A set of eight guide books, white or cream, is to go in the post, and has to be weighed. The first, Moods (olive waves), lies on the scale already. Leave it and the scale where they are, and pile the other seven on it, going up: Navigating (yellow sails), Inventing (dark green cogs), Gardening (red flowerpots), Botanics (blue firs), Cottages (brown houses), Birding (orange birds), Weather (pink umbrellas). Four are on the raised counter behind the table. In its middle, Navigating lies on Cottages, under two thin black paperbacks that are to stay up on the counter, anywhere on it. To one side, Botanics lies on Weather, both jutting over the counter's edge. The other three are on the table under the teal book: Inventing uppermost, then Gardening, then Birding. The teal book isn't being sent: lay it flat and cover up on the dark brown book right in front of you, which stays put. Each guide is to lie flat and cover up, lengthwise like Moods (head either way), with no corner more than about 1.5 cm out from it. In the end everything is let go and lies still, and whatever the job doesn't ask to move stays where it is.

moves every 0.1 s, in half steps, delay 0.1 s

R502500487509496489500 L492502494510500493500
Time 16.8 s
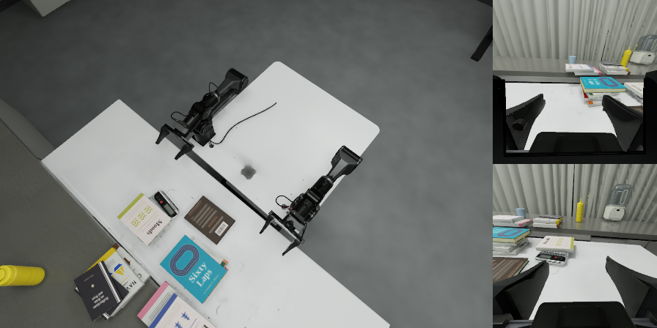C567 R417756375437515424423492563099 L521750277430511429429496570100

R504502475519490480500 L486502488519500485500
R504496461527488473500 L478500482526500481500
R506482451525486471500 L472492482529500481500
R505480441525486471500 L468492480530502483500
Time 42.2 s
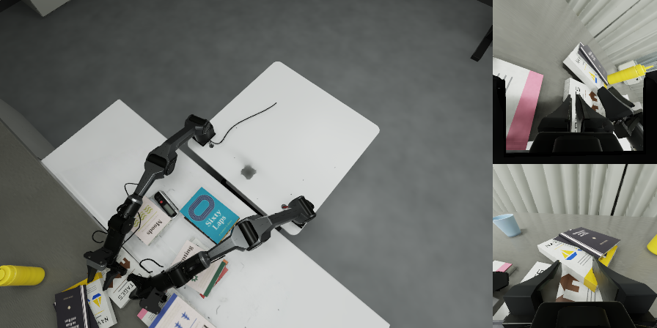C567 R371755248463536414409506541056 L400757236419551472442431544005

R495438554505500473500 L500448497484506501520
R498442557507498472500 L492472494473512497520
R502428555504498469507 L486492494465516494532
R502400550497498473507 L482500492466516493522
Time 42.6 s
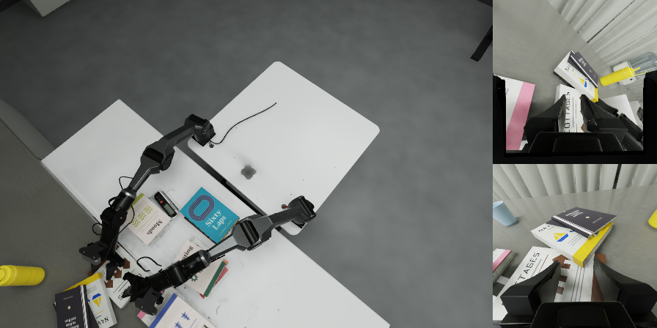C567 R370761256472553420411517543059 L399748235417547471445436553033

R503400538492500480500 L486508494475512493512
R502408528489500485500 L489516494482508495522
R505414520486500491500 L492520497485506495521
R506418516488500492500 L492518497486506497512
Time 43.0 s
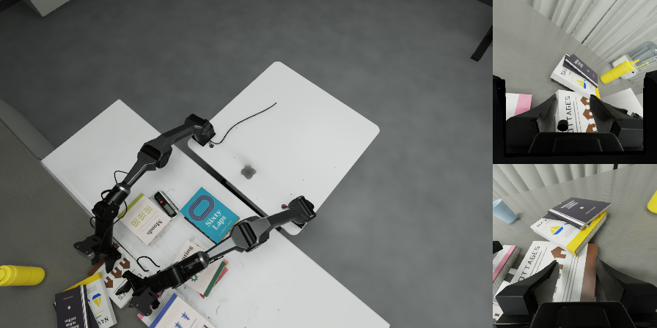C567 R369761261479560423414525544063 L397749235416545470447443563064

R506422516488500492500 L490516495487506498500
R508424514489500494500 L490518495487506498500
R507422513486500494500 L492520494489504497500
R505422512485500495500 L492514494489504500500
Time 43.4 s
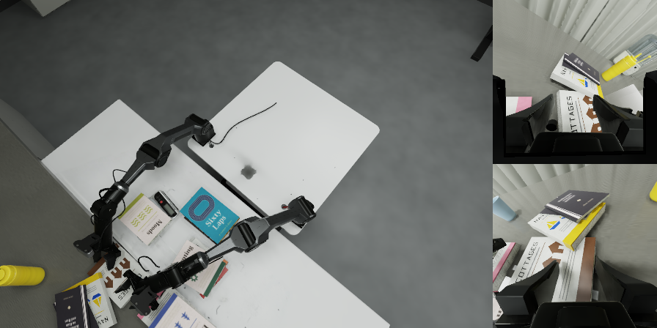C567 R370763264482564425415528544063 L396751234416545471448448568066

R505416509483500496500 L493508495490502501500
R504408504483500502500 L494502497493502501500
R504408502484500504500 L496506498
R504408502483500505500 L497506497
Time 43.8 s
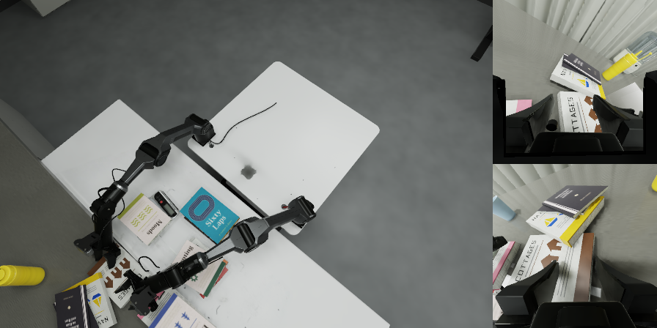C567 R370764265484565425416531545063 L396751234415544470449449570066

R504408502483500505500 L499506499
R504408502483500505500 L499506499
R503414500483500505500
R501434499487500504500
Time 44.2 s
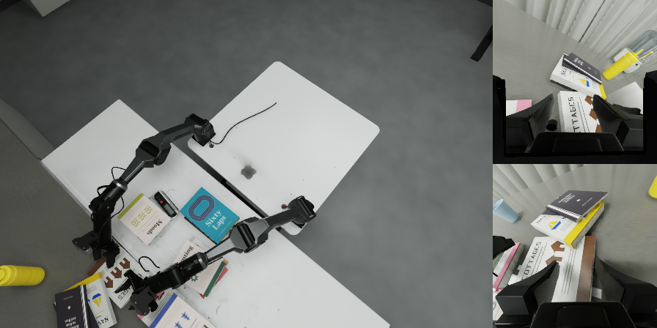C567 R370757265483562423416532544063 L396752234415544470449450570066

R499464499491500502500
R499488499
R499496499
hold
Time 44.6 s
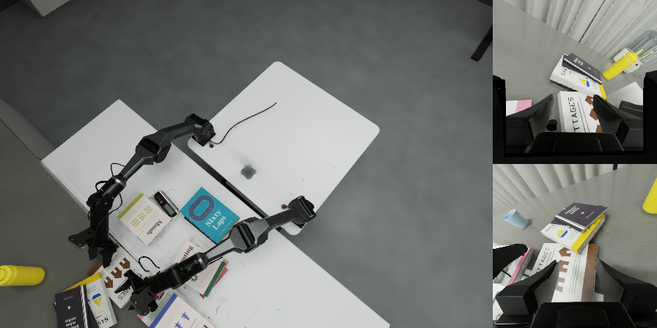C567 R370753265483559421415532542063 L396752234415544470449450570066

hold
hold
hold
hold
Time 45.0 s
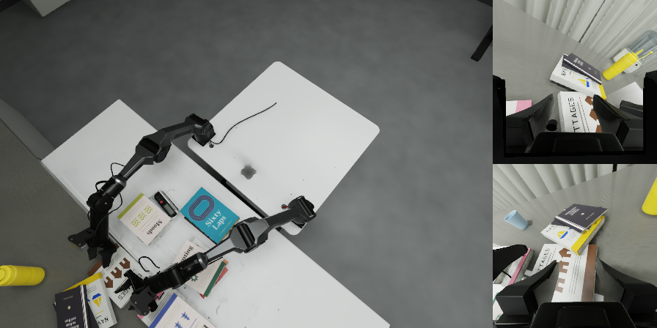C567 R370753265483559421415532542063 L396752234415544470450450570066

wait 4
R495498494495510491494
R491496487490518480494
R487494482484526471487
R485496481482528468490
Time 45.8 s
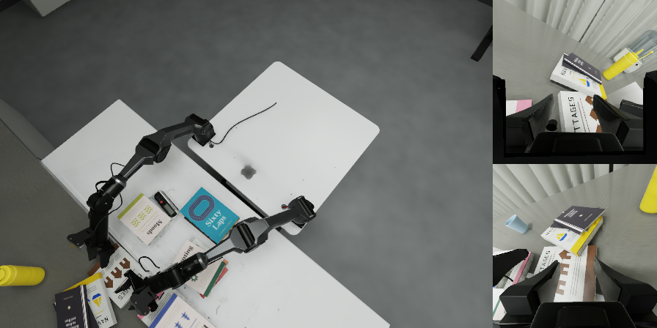C567 R369752264481557420421540547053 L396752234415544470449450570066

R484498480480528467486
R484498480479528468490
R485500478479528468486
R485498478479528468490
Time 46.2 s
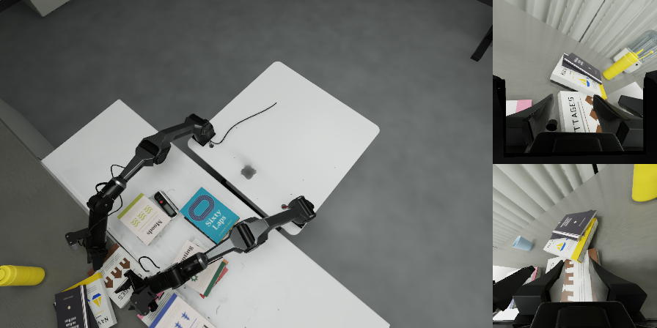C567 R366751261476551417438557553035 L396752234415544470449450570066

R483508478482528468488
R481516477483526470493
R487514480487520480500
R488512484489514488495
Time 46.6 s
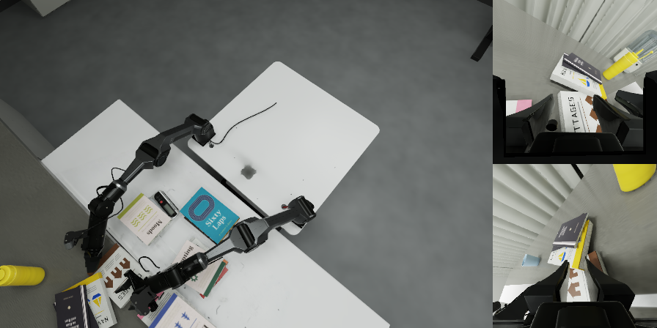C567 R364753259472549417458571556024 L396752234415544470449450570066

R489510485490510493495
R489510485492510494500
R489510485493510493500
R491508487493510493500
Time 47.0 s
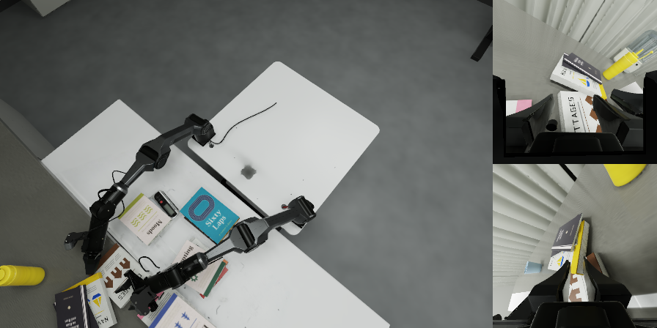C567 R362756257470547417465576555020 L396752234415544470449450570066

R492506488493508495500
R495502491496504498500
R496498493
R497494494
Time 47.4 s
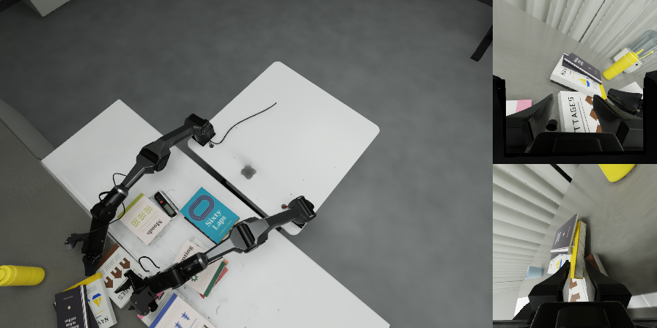C567 R361758256469546417470578554020 L396752234415544470449450570066

R500494497
R500496497
hold
hold
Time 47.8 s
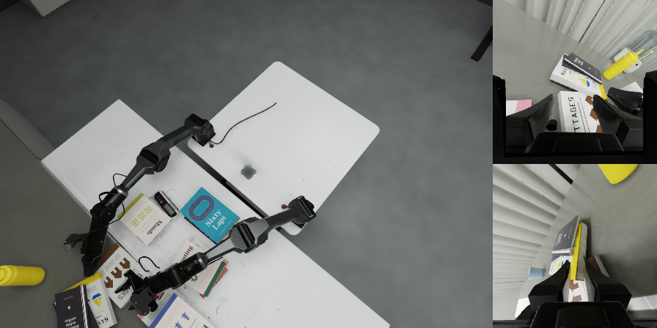C567 R361757256468545417469578554020 L396752234415544470449450570066

hold
hold
hold
hold
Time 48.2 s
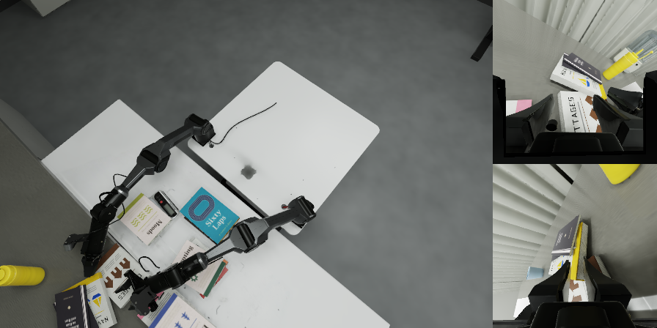C567 R361757255468545417469578554020 L396752234415544470449450570066

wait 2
R505504493
R508510485
R509514483
R510516488
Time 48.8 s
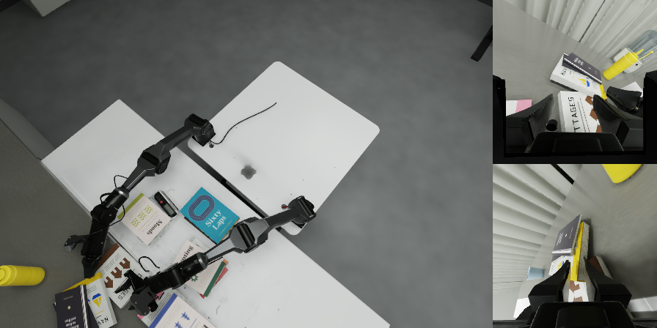C567 R362758254468545416468578554020 L396752234415544470449450570066

R506516495
R501510499
R500518500503500500500
R503528503506500500500
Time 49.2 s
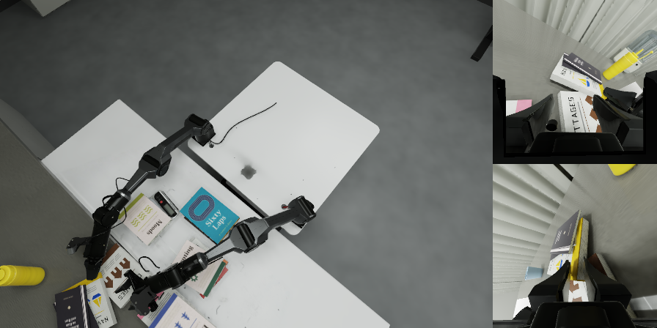C567 R362759253468545417469578554020 L396752234415544470449450570066

R504538504509498498500
R505550506511496498500
R507554505513496496500
R508560506514496495500
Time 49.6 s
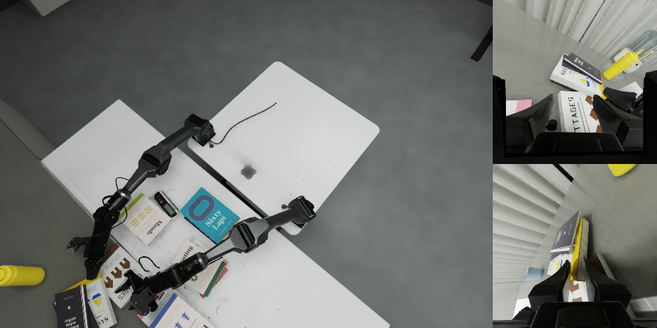C567 R362759253468545417469578554020 L396752234415544470449450570066

R509558513516494494500
R512558519516494494500
R515558525516492494500
R514558527516492494500
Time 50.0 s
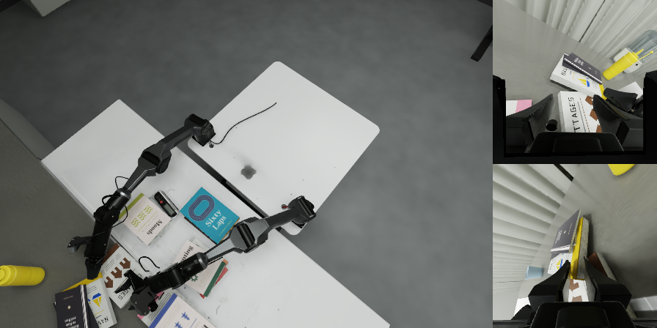C567 R364759254469545416469578554020 L396752234415544470449450570066

R514560527514494495500
R513558529514494495500
R511560530514496495500
R510560529513496496500
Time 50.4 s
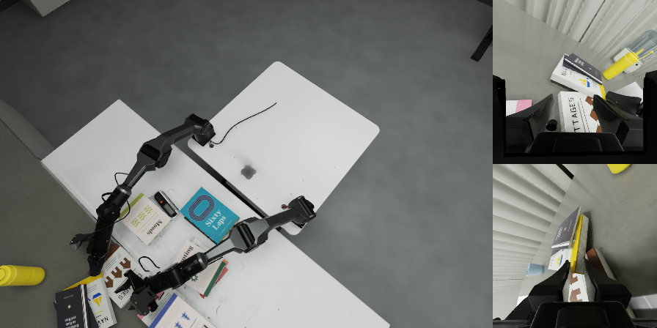C567 R365759257470545416468578553020 L396752234415544470449450570066

R507560526513496496500
R505558526512498495500
R504556528512500495500
R503554527512500495500
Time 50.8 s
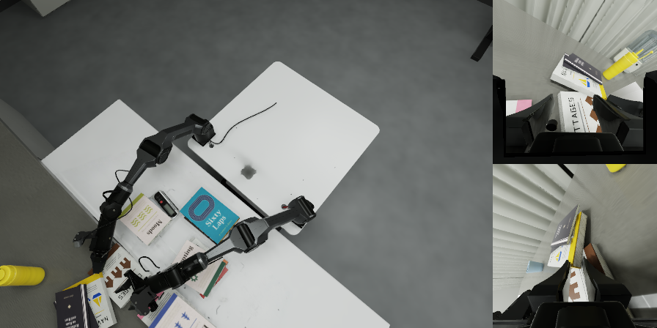C567 R367760259470546416468578554020 L396752234415544470449450570066

R499550520510500496500
R499542514510498496500
R498542513510498496500
R498542513509498495500
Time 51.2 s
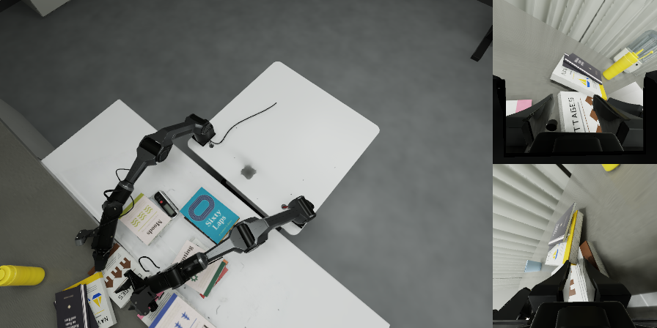C567 R367761260470546416468578554019 L396752234415544470449450570066

R498542513509498495500
R498540513509500495500
R498538510509500495500
R500536508507500496500
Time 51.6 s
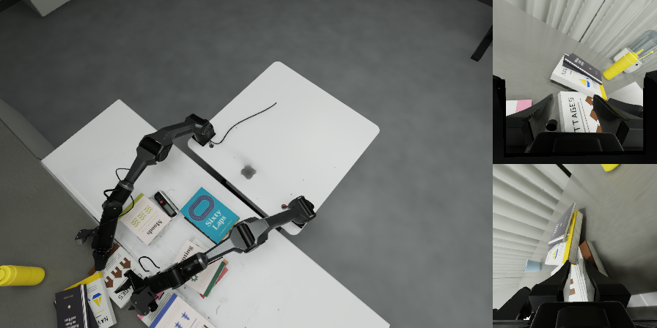C567 R367761261470546416468578554019 L396752234415544470449450570066

R500536508507500496500
R500534508507498496500
R500534506507498496500
R500534506507498496500
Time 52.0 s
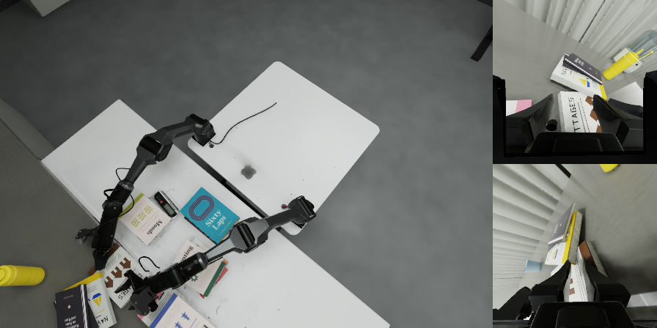C567 R367761261470546416468578554019 L396752234415544470449450570066

R500530506507498496500
R500530506507498496500
R500530506507500496500
R500530506507500496500
R501530504507498496500
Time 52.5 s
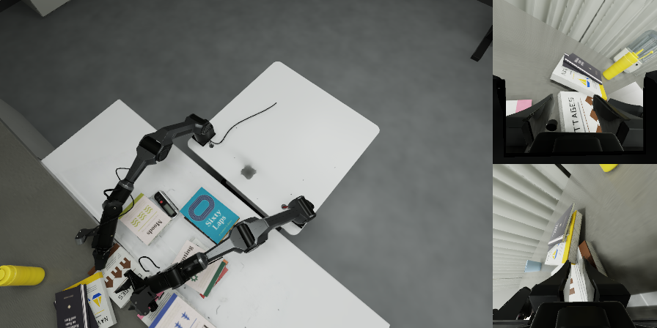C567 R367761261470546417469578554018 L396752234415544470449450570066

R501530504506498497500
R501530504506498497500
R501530504506498497500
R501530504506498497500
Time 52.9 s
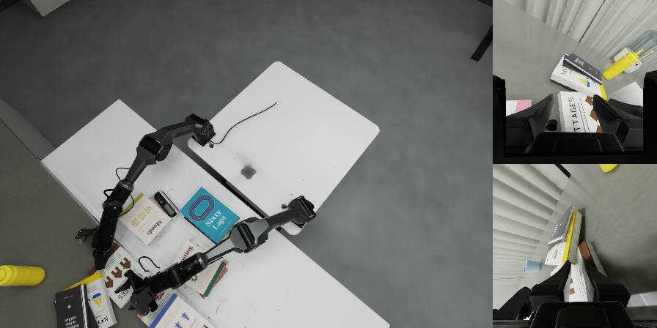C567 R367761261470546416468578554018 L396752234415544470449450570066

R500530503506498497500
R494500505501500499500 L499500499
R490470507499504501500 L497498500
R488464505497504500500 L497498500
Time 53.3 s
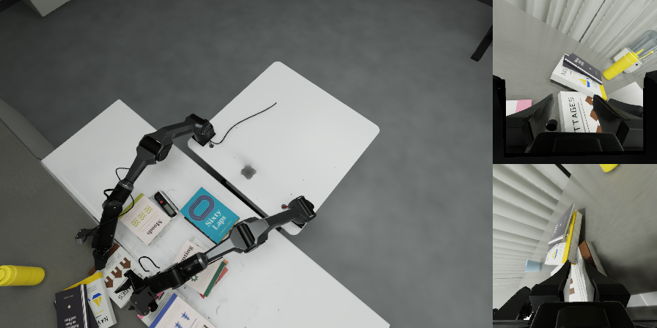C567 R367761261470546417469578554018 L395752234415544470450450570066

R490452507
R493440507494502503500
R490434507496498517516
R486430505499494531516
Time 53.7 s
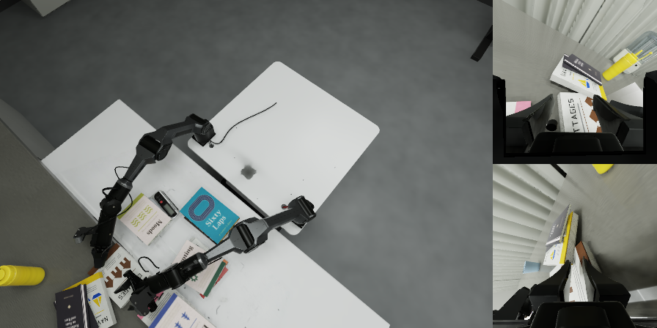C567 R366760263470549418470576557025 L395752234415543470450450570066

R484428504503492541524 L501508507497500494500
R481428503504492545517 L501512516496500490500
R482436492500492541512 L501518521495500488500
R488432475493494537500 L502520526495500486500
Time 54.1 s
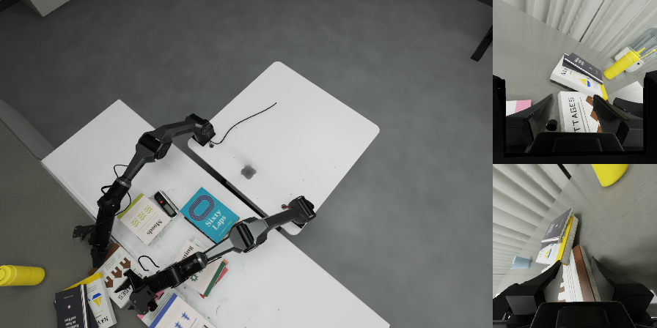C567 R363761266467552421454564562050 L395754235417546469448453571066

R493430463489494532505 L503518524495500486506
R496426457487496531500 L505512523493500487506
R495424456485496528500 L505510520495498488505
R500426456483496523500 L505508517493498490500
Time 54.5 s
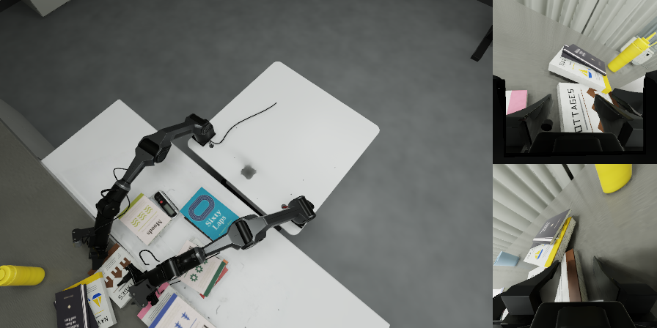C567 R360764263464551422445555562055 L395757239420551468445459573072

R503428459482496519500 L504506516495498491500
R504432463482498516500 L505504512495500491500
R506436468482498513500 L505504509496500493500
R507440469483500511500 L505504509496500493500
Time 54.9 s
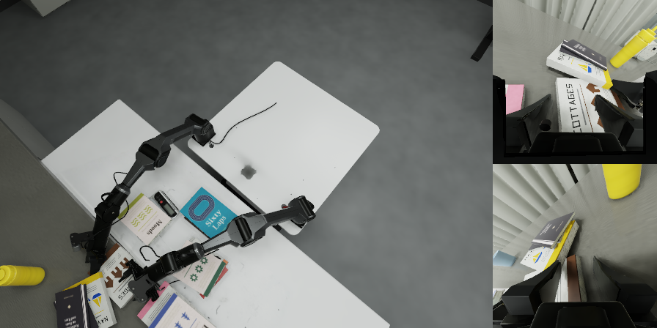C567 R358764261462549421441553561055 L395759242422554467443463573073

R507444469484500509500 L505502509496500493500
R507448469486500508500 L505502509497500494500
R511446474484498506500 L505500506
R517446477486498505500 L504496502
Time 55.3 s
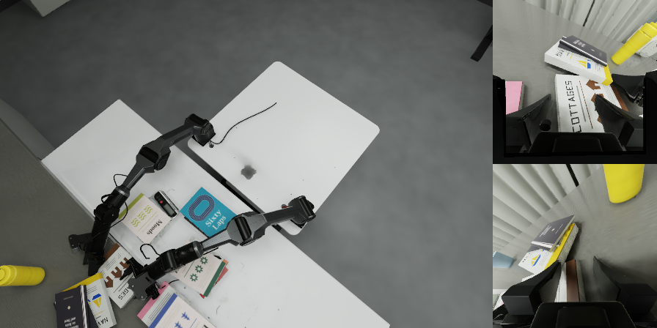C567 R356764259461548421441552561055 L395760243424556467442465574073

R518446478486498505500 L504496499
R518446478486498505500 L504496499
R518446478486498505500 L504494499
R518446478486498505500 L504496499
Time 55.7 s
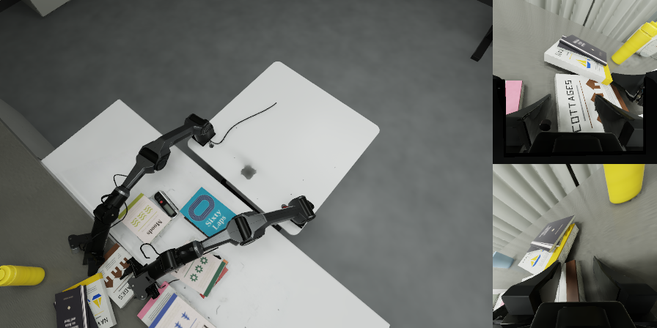C567 R356764259461548421440552561055 L396760243424556467442465574073

R516448479486498505500
R516452482487500504500
R513454485488500505500
R506458489488500505500
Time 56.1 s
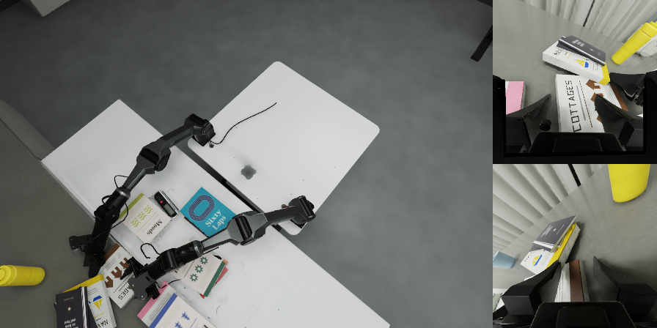C567 R359764257462546420440554560055 L396760243424556466442466574073

R499462496491500505500
R491468502494502505500
R490472504496502504500
R490482504
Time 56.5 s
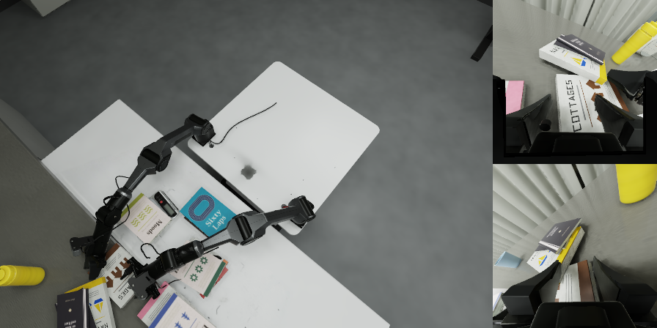C567 R360760255462543418439555557055 L396760243424556466442466574073

R490496507
R490508507
R494510505
R496510504
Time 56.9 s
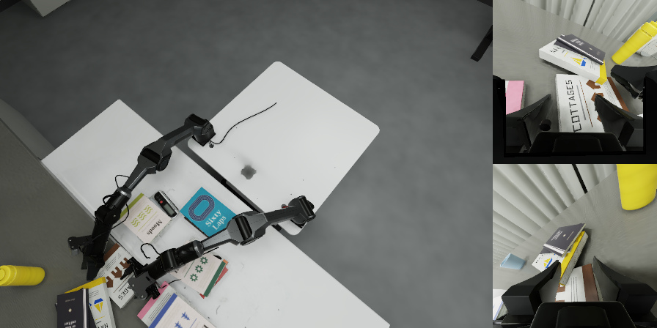C567 R360758255461542418439555557055 L396760243424556466442466574073

R496510504
R496510504
R497510503
R497508503
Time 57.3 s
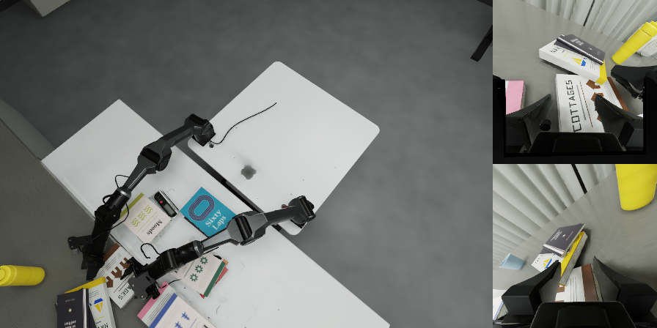C567 R359758256461542418439555557055 L396760243424556466442466574073

R499506501
R501506501
R503506500
R503506500
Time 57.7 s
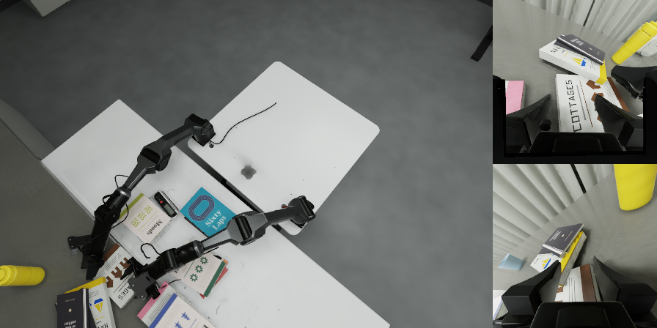C567 R359759256461543418439555557055 L396760243424556466442466574073

hold
hold
hold
R500496497502498509513 L499504499
R502494496506496516513 L497510497
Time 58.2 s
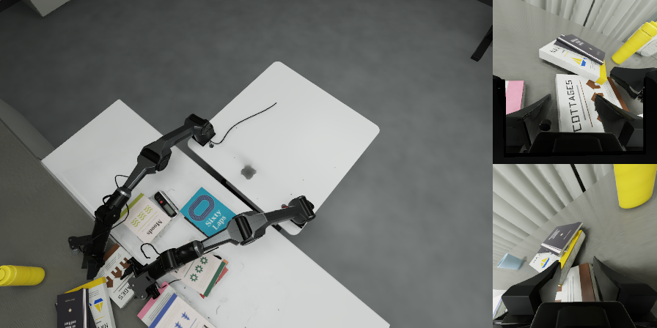C567 R359759256461543418439555558061 L396760243424556466442466574073

R503490494509494522516 L499514496500500500494
R503488494510494526510 L500518497499500499494
R510500491506496519505 L500522497499500499492
R518508487504496510500 L499520496499500501495
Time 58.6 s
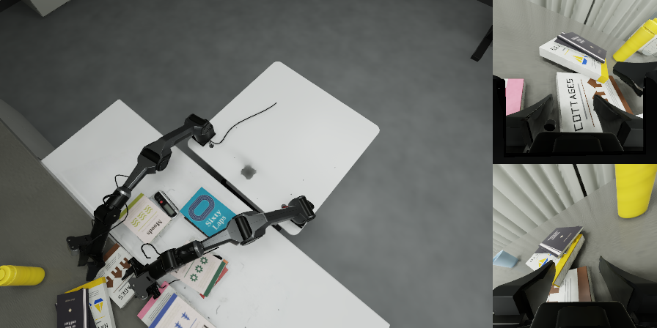C567 R358758256458542420432545559076 L396762243425557467441466574066

R522510483 L499514496500500503493
R522508483 L499512496498500504495
R516514485 L496504498
R510522488 L493496498
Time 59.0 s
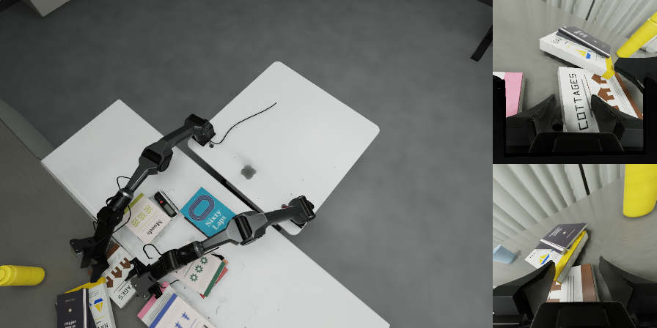C567 R361759255459543419431543558076 L397766243425557467441466574059

R506528492500500500500 L490492501
R506532495504500499500 L490492501
R507534496506500497500 L493496501
R513536493507498496500 L493504504
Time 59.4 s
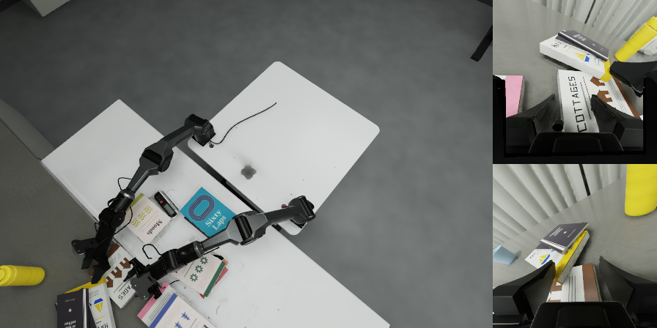C567 R361759254458541419431544558076 L396763243424555466442466574059

R516538494507496496500 L491506508
R519540491507496496500 L490504509
R523542490509496495500 L490504509501502501500
R527546488510494496500 L491504508
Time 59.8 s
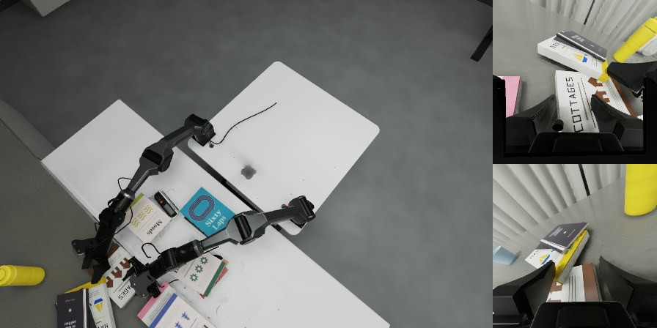C567 R361759254458541419432544558076 L395763244424555466442466574059

R529548487510494493500 L490504507
R529546487510494496500 L491506505
R527546488510494496500 L493506507
R526546490510494496500 L493504507
